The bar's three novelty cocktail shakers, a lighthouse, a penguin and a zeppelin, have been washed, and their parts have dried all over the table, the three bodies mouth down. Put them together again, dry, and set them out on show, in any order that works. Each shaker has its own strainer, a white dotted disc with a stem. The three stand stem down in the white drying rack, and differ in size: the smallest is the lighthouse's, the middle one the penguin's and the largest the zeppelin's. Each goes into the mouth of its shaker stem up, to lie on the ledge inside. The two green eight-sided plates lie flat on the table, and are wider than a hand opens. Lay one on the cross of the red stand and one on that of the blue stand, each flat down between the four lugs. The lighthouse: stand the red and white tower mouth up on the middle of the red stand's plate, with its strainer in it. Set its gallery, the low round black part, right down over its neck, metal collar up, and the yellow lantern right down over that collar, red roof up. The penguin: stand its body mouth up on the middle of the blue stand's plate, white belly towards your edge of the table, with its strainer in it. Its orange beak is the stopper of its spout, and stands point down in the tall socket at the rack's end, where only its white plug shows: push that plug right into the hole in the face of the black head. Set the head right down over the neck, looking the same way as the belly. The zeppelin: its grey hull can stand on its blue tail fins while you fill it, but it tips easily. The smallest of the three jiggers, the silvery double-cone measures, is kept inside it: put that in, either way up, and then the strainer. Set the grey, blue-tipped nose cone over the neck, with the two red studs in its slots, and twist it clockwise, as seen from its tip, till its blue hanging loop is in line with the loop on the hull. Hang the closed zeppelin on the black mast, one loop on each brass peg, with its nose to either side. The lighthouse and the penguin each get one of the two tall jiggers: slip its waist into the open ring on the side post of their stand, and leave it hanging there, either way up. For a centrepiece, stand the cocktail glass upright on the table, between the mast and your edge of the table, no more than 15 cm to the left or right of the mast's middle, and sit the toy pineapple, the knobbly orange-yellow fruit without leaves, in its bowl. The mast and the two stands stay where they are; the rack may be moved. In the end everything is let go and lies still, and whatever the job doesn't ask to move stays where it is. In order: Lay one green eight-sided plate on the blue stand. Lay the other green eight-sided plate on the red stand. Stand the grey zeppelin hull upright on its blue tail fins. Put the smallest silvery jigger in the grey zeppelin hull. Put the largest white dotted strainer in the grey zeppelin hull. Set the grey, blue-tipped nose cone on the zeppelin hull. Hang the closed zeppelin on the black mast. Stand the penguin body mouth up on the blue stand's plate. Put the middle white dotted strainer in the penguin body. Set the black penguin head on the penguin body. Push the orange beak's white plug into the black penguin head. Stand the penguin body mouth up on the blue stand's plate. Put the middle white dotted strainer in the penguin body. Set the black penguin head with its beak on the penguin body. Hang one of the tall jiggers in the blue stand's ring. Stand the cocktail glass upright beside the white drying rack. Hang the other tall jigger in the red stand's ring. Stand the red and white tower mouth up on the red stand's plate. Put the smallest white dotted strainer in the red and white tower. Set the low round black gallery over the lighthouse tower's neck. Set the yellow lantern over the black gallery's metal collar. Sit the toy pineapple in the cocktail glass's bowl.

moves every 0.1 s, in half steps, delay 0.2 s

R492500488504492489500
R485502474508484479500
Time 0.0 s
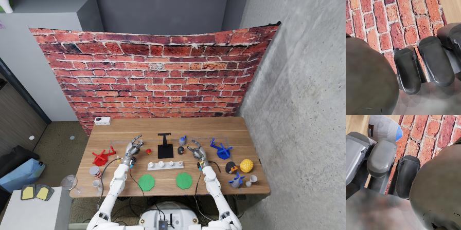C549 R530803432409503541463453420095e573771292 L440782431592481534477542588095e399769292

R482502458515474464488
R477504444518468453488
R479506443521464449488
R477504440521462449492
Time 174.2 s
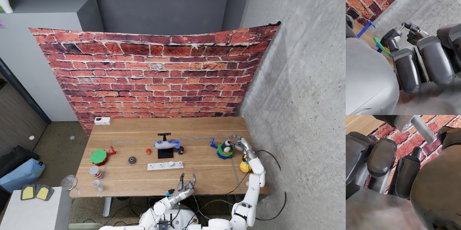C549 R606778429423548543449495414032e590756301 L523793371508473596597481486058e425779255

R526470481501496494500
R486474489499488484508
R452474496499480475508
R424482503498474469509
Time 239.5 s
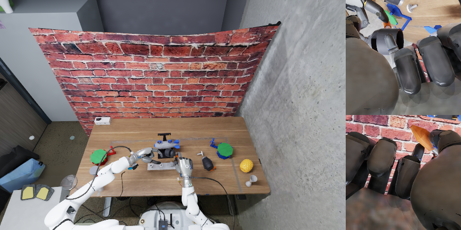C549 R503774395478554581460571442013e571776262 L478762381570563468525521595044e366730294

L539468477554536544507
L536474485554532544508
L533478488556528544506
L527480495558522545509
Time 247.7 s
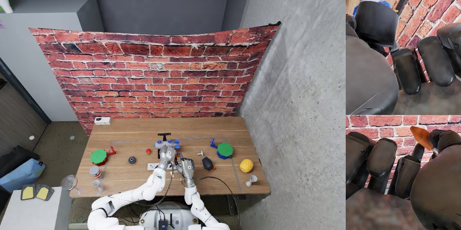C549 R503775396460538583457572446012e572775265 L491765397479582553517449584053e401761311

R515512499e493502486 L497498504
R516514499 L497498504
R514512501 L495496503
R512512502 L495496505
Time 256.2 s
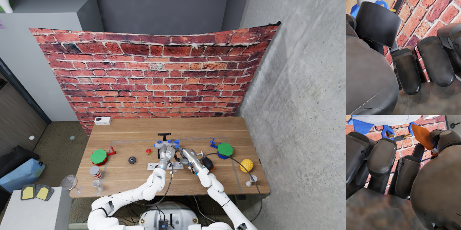C549 R500774398429565528489529405012e592762276 L491764398479581554517448584053e401761311

R493488494 L502506498
R493488494 L502506498
R495488497 L502506498
R495490497 L500506498
R495490497 L500506498
R495490497 L500506498
R495490497 L500508498
R495490497 L500508498
R495490497 L500506498
R493490494 L500508498
R493490494 L500508498
R495490497 L500508498
R493490496503498507491 L500508498
R493490496504496509491 L500508498
R491492496506494511491 L500508498
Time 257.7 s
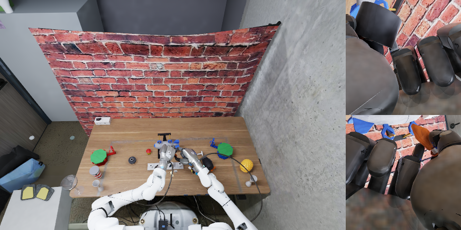C549 R500774398428564528490530405012e591763276 L491763398480581555517448584053e401761311

R491492496505494513491 L500508498
R491492496505494513491 L498510498
R491492496506496511491 L498510498
R489492496506496511491 L498510498
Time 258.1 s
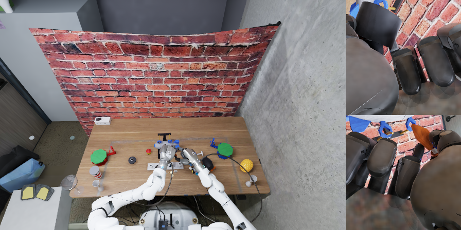C549 R500774399424558528490532406012e590764277 L491763398480581555517448584053e401761311

R489490496506494511491 L498510498
R491490496504494509491 L498510498
R491490496501496504491 L498512500
R491490494 L498512500
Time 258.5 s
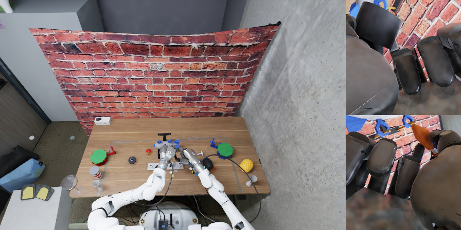C549 R500774399420553528490534406012e589765278 L491763398480581555517448584053e401761311

R491490494 L498512500
R491490494 L498512500
R491490494 L498512500
R491490494 L498512500
R491490494 L498512500
R491490494 L498512500
R491490494 L498512500
R491490494 L498512500
R493490494 L498512500
R493490494 L498512500
R491488494508506502491 L498512500
R489488494514514503491 L498512500
R487490491516518503491 L496512497
R487490491516518503491 L498512498
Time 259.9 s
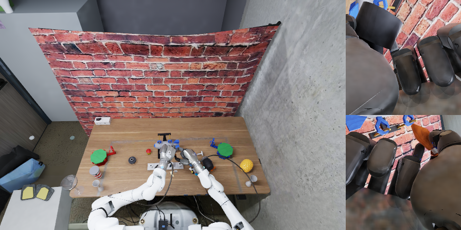C549 R500774399422552535485538409012e587766276 L491763398480581555517447583053e401761311

R487490491514518503491 L498512498
R489492492514516503491 L498512498
R489494492514516503491 L498512498
R489494492516518501491 L498512498
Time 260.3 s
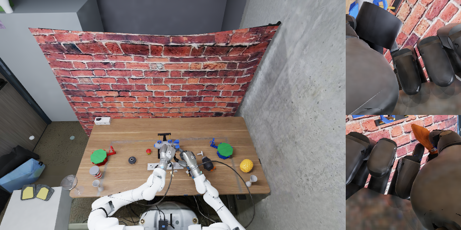C549 R499773399428547550473548416012e582770271 L491763398480581555517447583053e401761311

R489494492516518501491 L498512498
R489494492514518503491 L498512498
R487494493514518503491 L498514498
R487494493516516501491 L498514498
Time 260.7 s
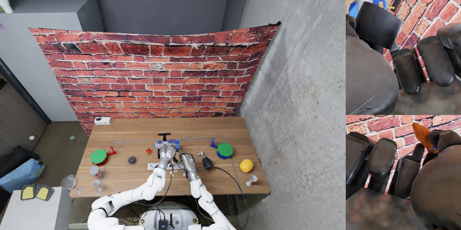C549 R499773398436542565463557426012e576773268 L491762398480581555517447583053e401761311

R489496494510508502491 L498514498
R489496494 L498514498
R491494496 L498514498
R491494494 L498514498
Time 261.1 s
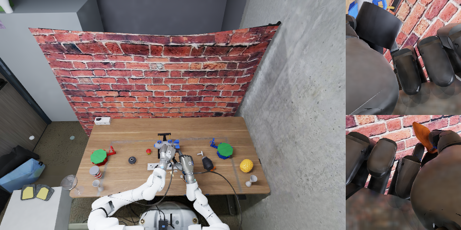C549 R498772398441537572457560433012e572775267 L491762398480581555517447583053e401761311

R491494494 L498514498
R491494496 L498514498
R491494496 L498514498
R491494494 L498514498
R491494494 L498514498
R491494496 L498514498
R491494496 L498514498
R491494494 L498514498
R491494494 L498514498
R491494494505492505492 L498514498
R491494494510486512492 L498514498
R491492494511482517492 L498514498
R489492496511482517492 L496514497
R491492496511482515492 L496512499
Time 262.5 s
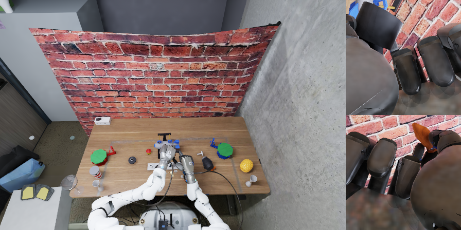C549 R498772398435531570457560433012e572775270 L491763398480581555517447583053e401761311

R491492496511482515492 L496512499
R489492496506488509492 L496512499
R489492496504494503492 L496514499
R489492494 L496514499
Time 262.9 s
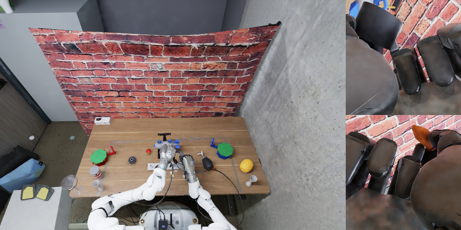C549 R498772398425519564457560432012e573775276 L491762398480581555517447583053e401761311

R489494494 L496514497
R491494494 L496514497
R491494494 L496514497
R489494494 L496514497
R489494494 L496514497
R491494494 L496514497
R491494494 L496516497
R489494494 L496516497
R489494494 L496514497
R491494494 L496514497
R491492494497496493492 L496514499493498496490
R493492494494496489492 L496514499490498490490
R497490493491496482492 L498514498486498481490
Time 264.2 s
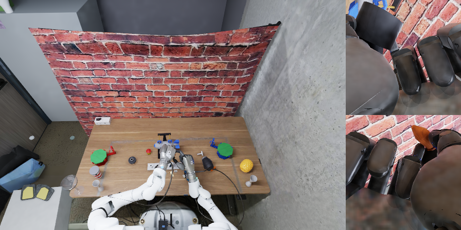C549 R498772398425521563459559431012e574774277 L491762398481582554516448584053e401761311

R498490491488496477492 L498512498482498478490
R500488492485496472492 L499510496481498474490
R500486492483496472492 L501508496479498471490
R502486492483496472492 L501508496479500471490
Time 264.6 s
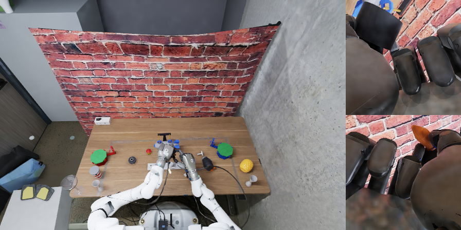C549 R499772398429539558470558424012e581771273 L490763399494589545506455589053e400761310

R502486492483496472492 L501506496481500472490
R500486492484496470492 L501506494481498472490
R500486492486498471492 L501506494479498471490
R499484494485498472492 L503506495480498469490
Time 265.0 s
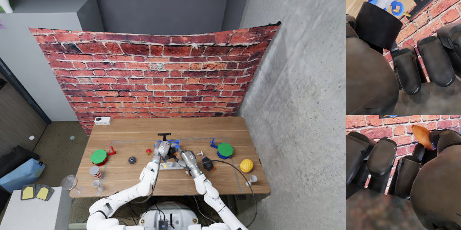C549 R500771397438561550484552416012e588765272 L490765399512594533497467594053e399762307

R497484495483496472492 L503504496482498470490
R496482497485496474492 L503502496483498472490
R495482497487496475492 L503500496483500472490
R495486497493498486492 L503500496489500483490
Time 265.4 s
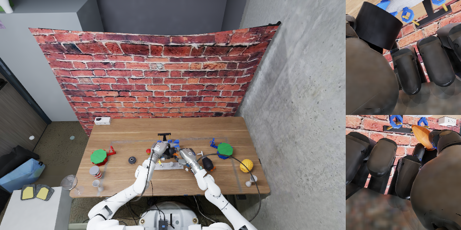C549 R500770397452578540495543410012e593761275 L490766399531593521490481598053e399764304

R492490498 L503500496
R493498496 L503504495
R495498497 L504504493
R495498495 L504504493
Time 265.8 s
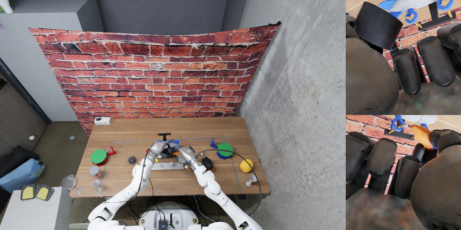C549 R500768397457582537498541409012e594759279 L490765399538591518488486598053e399766302

R495498495 L506504493
R495498497 L506504493
R495498497 L505504495
R495498497 L505504495
R495498497 L506504493
R495500495 L506504493
R495500495 L506504493
R495500497 L506504493
R495498497500498502525 L505504495
R495498497500498502525 L505504495
R495500497500498500515 L505504495
L507506493
L507506493
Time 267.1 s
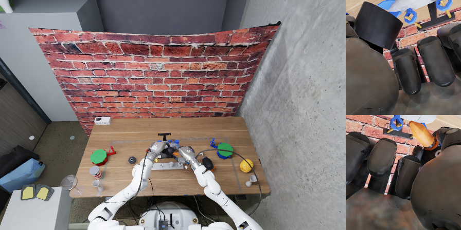C549 R500768397457582537498541409030e595759279 L489765399538591518487486598053e399766302

L506506491
L506506491
L507506493
L507504493
L507504493
L508506491
R522498490 L506506491
R546494483 L506506493
R557494483 L503506496
R555500489 L493502505
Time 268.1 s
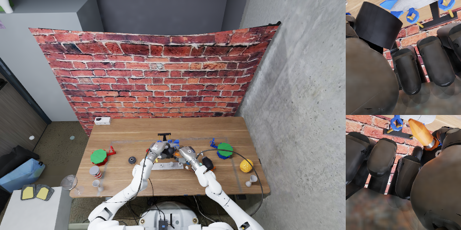C549 R503766395455582537500541409030e597757277 L491766397538591516490487599053e399766302

R552510494496506499500 L493496507
R535510499496504499500 L495496505
R531510500 L495496503
R533510501 L497498504
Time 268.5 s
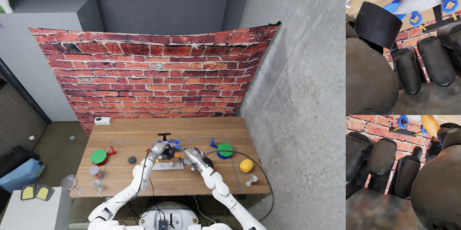C549 R509764392455581537500542409030e601753271 L491766398538591516489487599053e399766301

R535512501498506498500
R532512502498506500500
R528512502
R528510502
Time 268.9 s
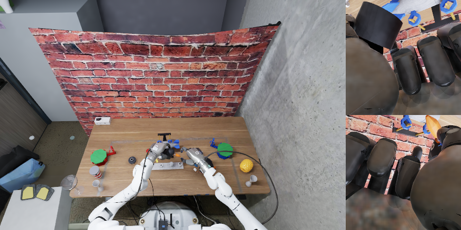C549 R513764391455581537500542409030e602751269 L490766398538591516489487599053e399766301

R530510502
R526510503
R519512506
R515512505
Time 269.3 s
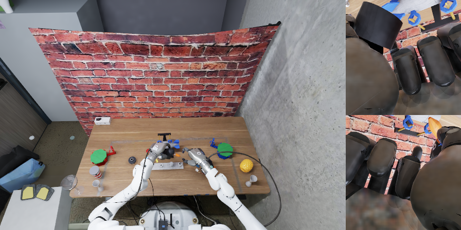C549 R515764390455581538500542409030e602750267 L490766398538591516489487599053e399766302

R515512505
R513512505
R513512507
R511508506
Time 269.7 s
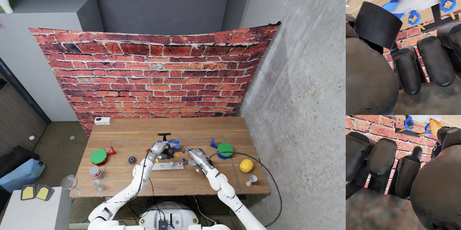C549 R516764390455581537499542409030e603750266 L490766398538591516489487599053e399766302

R505506503
R504504501
hold
hold
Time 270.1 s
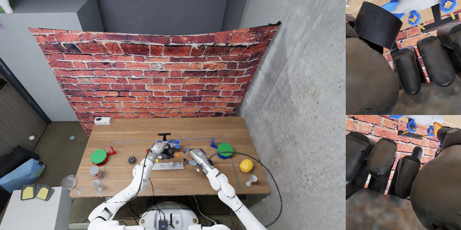C549 R517765391456581537498541409030e603750266 L490766398538591516489487599053e399766302

hold
hold
L498500500499500494490
L498500498497502487490
L493504494491502476490
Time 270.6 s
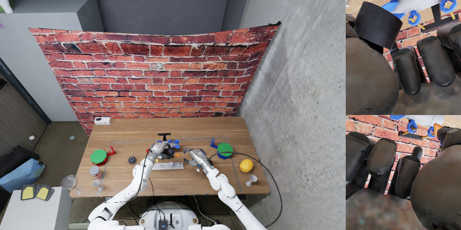C549 R517765391456582537498541409030e603750266 L491766398539590516489487599053e399766300

L487504495488502469490
L476508495488500467490
L471510492488500469490
L468514487488502469490
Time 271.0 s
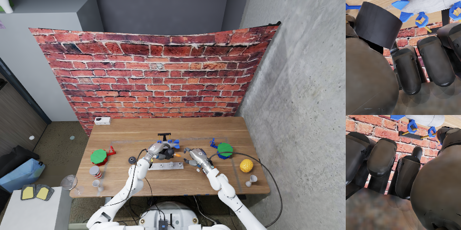C549 R517765391456582537498541409030e603750266 L489766397557582509490496599053e398769292

L464514487488502467490
L458516485486500467490
L456518485486500469490
L455520483486500469490
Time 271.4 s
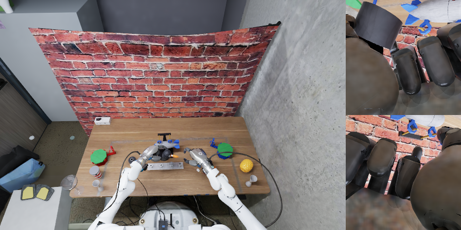C549 R517765391456582537498541409030e603750266 L484768394575566501493507600053e398772280

L453520480486500467490
L449522479488500467490
L449524479488502469490e501500457
L449524477486502469490e499498465
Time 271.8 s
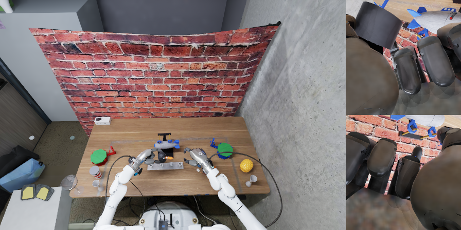C549 R517765391456582537498541409030e603750266 L475770389588547495498516599053e399773270

L452524476486502469490
L452524476486502469490
L454524476486502469490
L456522477486502467490
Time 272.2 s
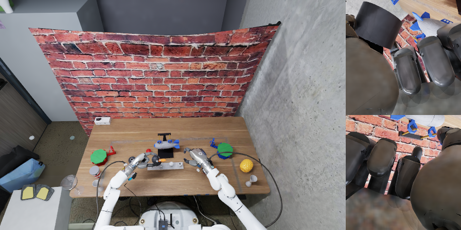C549 R517765391456582537498541409030e603750266 L466773385596524489505524597053e400773264

L458522477486502467490
L460522477486502467490
L463520480488504469490
L478514487493502482490
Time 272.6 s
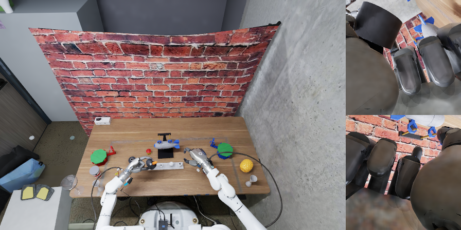C549 R517765391456582537498541409030e603750266 L458776381599502486512529595053e402774261

L482510490493502482490
L482506488492502478490
L484512491492502480490
L487508491494502480490
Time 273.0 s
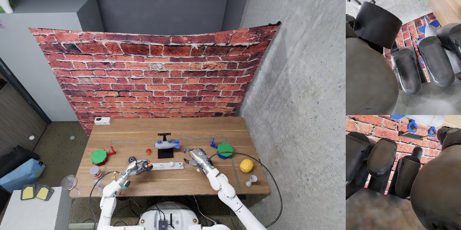C549 R517765391456582537498541409030e603750266 L452778378597484485520533592053e405775261

L489506492494502480490
L489506492492502480490
L493504494495502487490
L493504494492502480490
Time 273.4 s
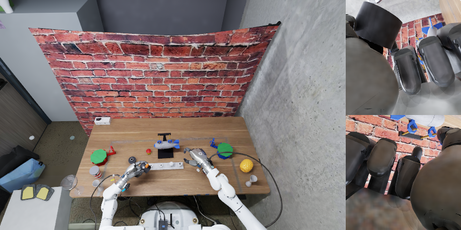C549 R517765391456582537498541409030e603750266 L450779376594470485526534590053e407776261

L491502494490504469490
L495506495491504474490
L500504498494502480490
L504500499496502489490
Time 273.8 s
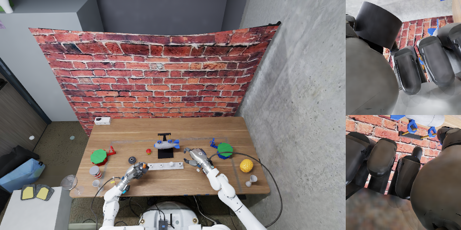C549 R517765391456582537498541409030e603750266 L448780375588454485533534588053e410777262

L507500497
L505498497
L503498496
L503498496
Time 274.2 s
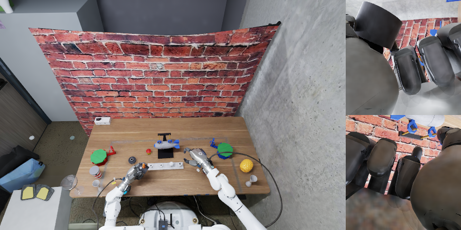C549 R517765391456582537498541409030e603750266 L448780375585450486534535587053e411778262

L505498497
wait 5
L520512502502500513490
L538526506503500525490
L562546505508502542490
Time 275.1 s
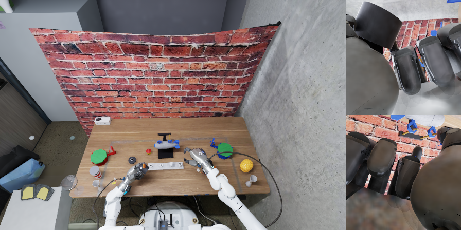C549 R517765391456582537498541409030e603750266 L450781375587453485534535587053e411778262

L579562504511502555490
L588564500515502556490
L589564496519502557490
L588566489525504556490
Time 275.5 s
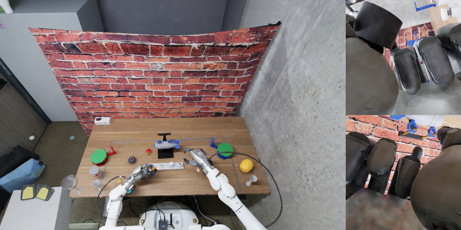C549 R517765391456582537498541409030e603750266 L464793376598487483521539590053e410777262

L588562487530506555490
L587560483532508552490
L586556481537510548490
L582554476539512547490
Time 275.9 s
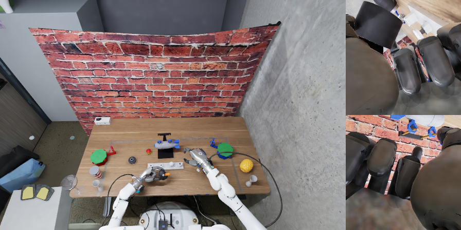C549 R517765391456582537498541409030e603750266 L482808374593531482510526596053e411777262

L583550472542514543490
L564536474536514532490e496500509
L547526479526512522490e492498511
L522512490514506513490
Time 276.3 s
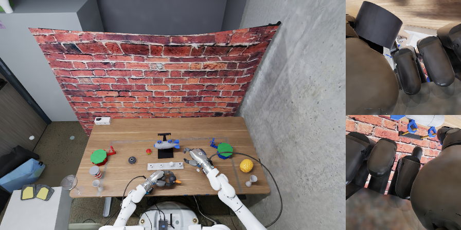C549 R517765391456582537498541409030e603750266 L498819369578562488514502599053e412778262

L509500498
hold
L496502501
hold
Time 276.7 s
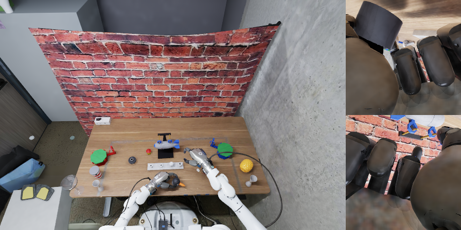C549 R517765391456582537498541409030e603750266 L501820367574566490516497599053e411778263

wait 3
L500508502
L500514500
L500512498
L500510498
L500512498
